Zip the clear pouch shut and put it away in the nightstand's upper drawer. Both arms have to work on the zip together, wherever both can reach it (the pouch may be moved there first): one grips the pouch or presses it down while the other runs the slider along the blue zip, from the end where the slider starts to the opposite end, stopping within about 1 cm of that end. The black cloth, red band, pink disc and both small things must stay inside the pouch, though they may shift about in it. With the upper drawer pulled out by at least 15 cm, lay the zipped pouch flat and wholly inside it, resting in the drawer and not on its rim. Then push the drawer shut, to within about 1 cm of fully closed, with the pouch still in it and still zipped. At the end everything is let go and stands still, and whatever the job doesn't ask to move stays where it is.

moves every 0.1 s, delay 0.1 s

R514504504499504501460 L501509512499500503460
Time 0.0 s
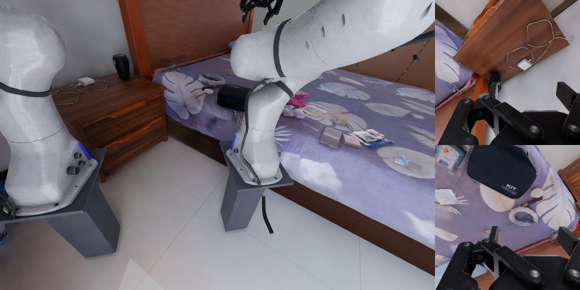C540 R537519465491588547402500481089e553472315 L361517425491588547403503477088e407472282

R527508508498507502460 L503518523497501505460
R541511512497510503460 L504527535496501508460
R537508512498509502460 L503524532496500507460
R540508514499509502460 L503526535495500507469
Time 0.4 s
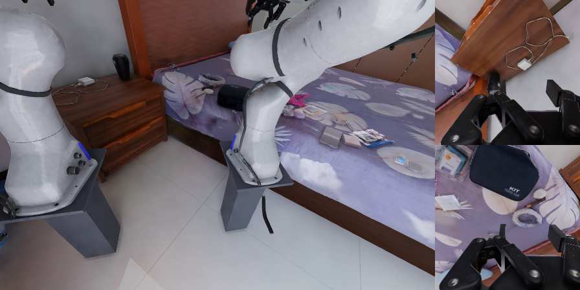C540 R543521466491589545401496486063e552471317 L362521429488588546402498478059e407469286

R542507516499510501467 L503526538496500507480
R548508517498511501476 L504527542496500508490
R540505514498509501486 L503521534497500507500
R541506515498509501495 L502521536496500507500
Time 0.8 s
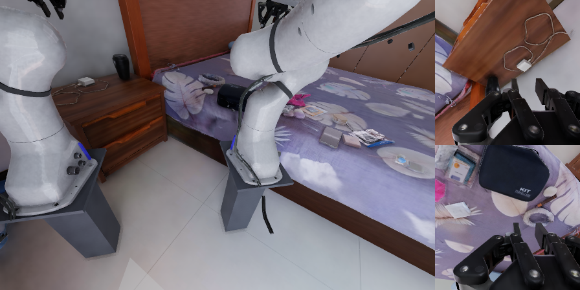C540 R553524468492589544400492497027e550467320 L363530438483589542403491480033e406460296

R544507516498509501500 L501521539496500508500
R550509517498511501500 L500524543496499509500
R541506514498508500500 L499519536497499507500
R542507515498509500500 L499522538496499507500
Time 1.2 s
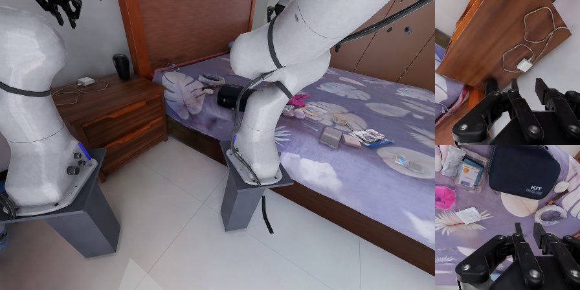C540 R564527472492590542401489506025e549462326 L365537446477589539403483481033e406453309

R544507516498509500500 L499523540496500508500
R550509517498511501500 L501525544496500509500
R541507513498509501500 L501520537497500506500
R542508513497509501500 L504523538497500506500
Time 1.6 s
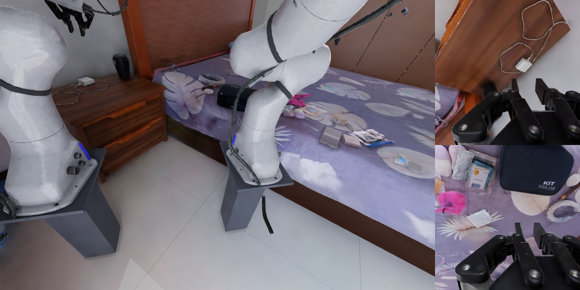C540 R576530475494591541402486517025e549457334 L366545456469589534405473483033e406448325

R544508513497509501500 L504526539497500508500
R549509514498511502500 L507530541497500510500
R540507512498509501500 L507524535498500507500
R541509511498510502500 L511527534497501506500
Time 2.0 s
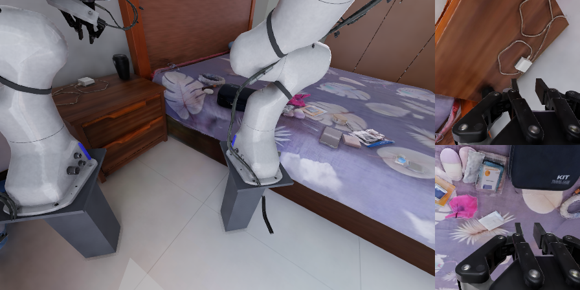C540 R586533477495592538404485525025e550453341 L367552463461587531408464485033e404447337

R542509511498510502500 L511529533496501508500
R548511511498512503500 L513533533495500511500
R539508509499510502500 L511526527496499508500
R540510508499510502500 L515528525495500508500
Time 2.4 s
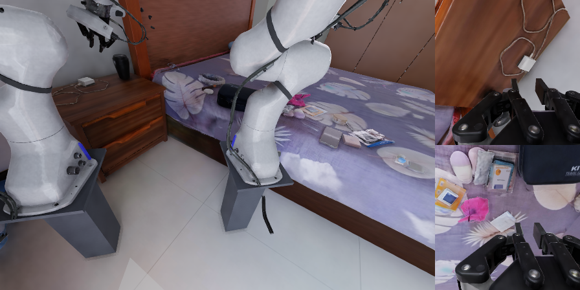C540 R597536479496593536408483534025e551450349 L371561469454584528411455489033e400447350

R542511506498510502500 L516530522494500510500
R548513505498511503500 L519534521494500513500
R539509504499509502500 L518527518496500509500
R541511504499508502500 L523530515495500510500
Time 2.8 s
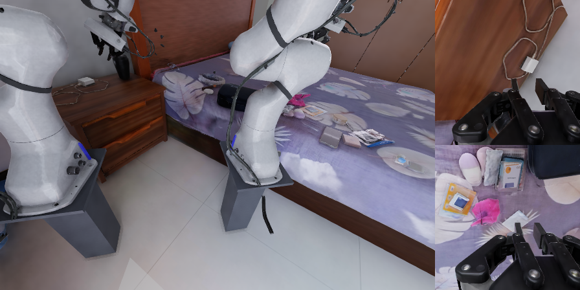C540 R607540480497594534412481544025e553448357 L376569473445580523417445493033e394449363

R542512502499508502500 L524530511494500511500
R548514501498510502500 L528533508494500514500
R538510501499507501500 L524526508496500510500
R539511501499507500500 L526527505496501511500
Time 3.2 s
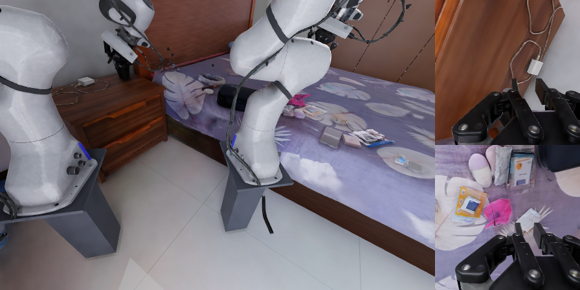C540 R618544479497594533418479553025e555447364 L382578474437575518423436498033e391454375

R540513499499507501500 L525527501495501512500
R545515497499509501500 L528529498494501514500
R537512498499507501500 L524523500496500511500
R538513497499507500500 L526525499496501511500
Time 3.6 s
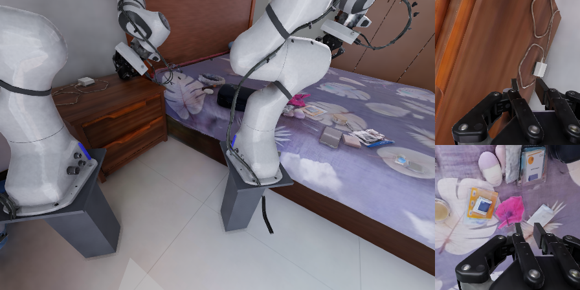C540 R628549477497595531423478560025e556447372 L390587472429568515431427504033e391460386

R540513496498507501500 L525526497495501512500
R545516493498508501500 L527529495495501514500
R537512494498506501500 L522523498496500512500
R537514492498506501500 L524525497496501512500
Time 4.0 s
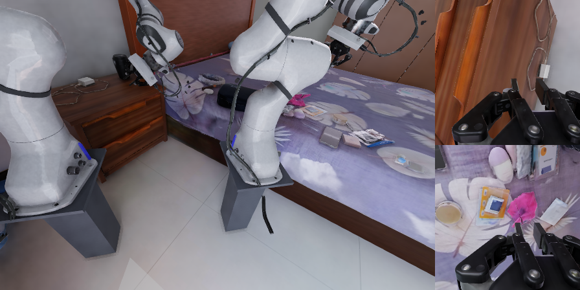C540 R639553474498595530429477567025e558447380 L398594468422561512440421510033e395468396

R537514490498506501500 L524526497496501513500
R542516486498507502500 L527528495495501515500
R534512488498505502500 L522522498496501512500
R534514486498505502500 L521527498496501512500
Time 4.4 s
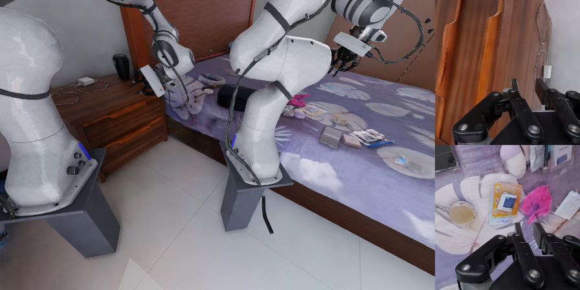C540 R649558471500596529435478573025e559449389 L405602464416553510449415516033e402477404

R535515486498506503500 L518531498496501512500
R539517483498507503500 L518535497496501513500
R531512486498504502500 L514528499498500511500
R532513486498504502500 L503531502499500508500
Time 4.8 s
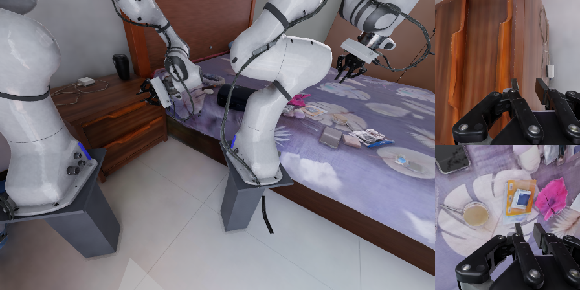C540 R658563466500596528442478578025e562452398 L411611461411545508458412522033e410488410

R533514486498505503500 L492534506500500506500
R538516483498506503500 L483537508501500505500
R531513487499504503500 L485528508501500503500
R532515487499505503500 L493518508
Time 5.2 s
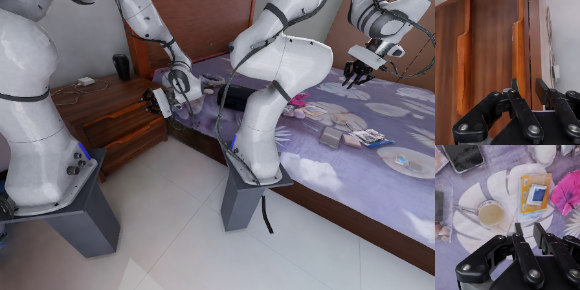C540 R667568460500597526447478582025e566455405 L409621460408540507463410524033e414498414

R533516488499505503500 L501508508
R537518486499506503500 L505501509
R530514490499504503500 L505498509
R531515490499504503500 L504499507
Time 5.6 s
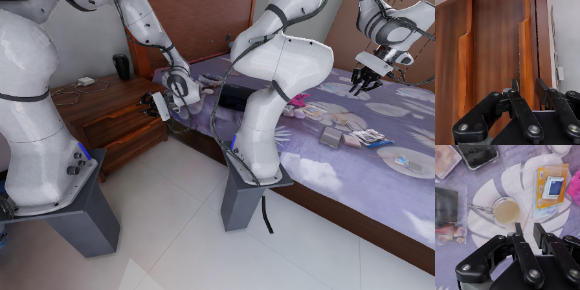C540 R678573454500597523455479587025e572461411 L407625461408539506464410524033e414501415

R533516489500505503500 L503499505
R536516488500506503500 L501500503
R530513490500505503500 L499500502
R527512492500504503500 L498500502
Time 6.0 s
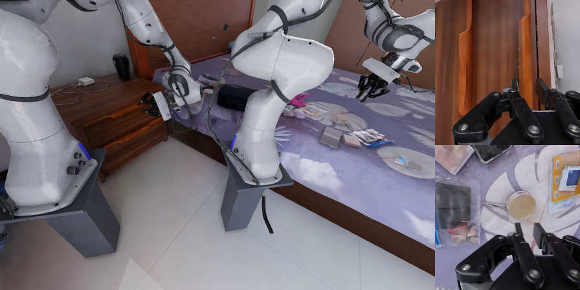C540 R685578450500598522460480590025e577465415 L408625461408539507464410524033e414501415

R524510495501503503500 L498500502
R521508497501503503500 L499500502
R519507497501503503500 L499500502
R516505498501503502500
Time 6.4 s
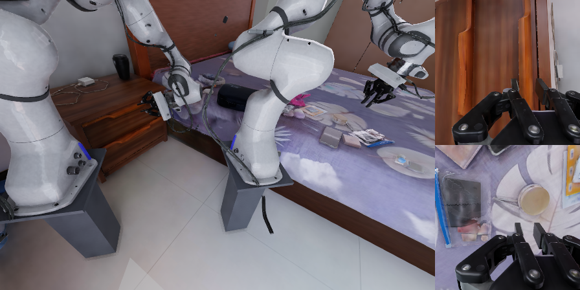C540 R692581446500598521464481591025e582470417 L408625462408539507464410524033e414501415

R514504500501503502500
R511503501502503502500
R510502501502503503500
R510502501502503503500
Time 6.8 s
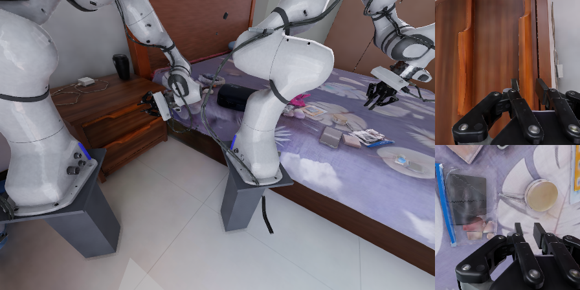C540 R695583445500598520466481592025e585473418 L408625462408539508464410523033e414501415

R510502500502503503500
R508500502502502502500
R505499503
R503498505
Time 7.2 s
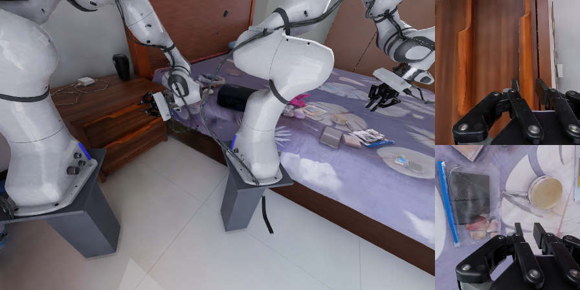C540 R697585443500598520468481593025e587475418 L408625462408539508464410523033e415501415

R501498505
R501497505502501502500
R501497504502501502500
R501497504502501502500
R501498504
R501498504
R501498504
R501497504
R501497504502501502500
R501497503
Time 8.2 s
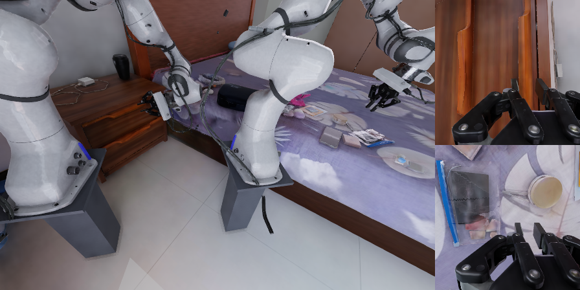C540 R698584444499598520468481593025e588475418 L408625462408539508464410523033e415501415

R501498502
hold
hold
hold
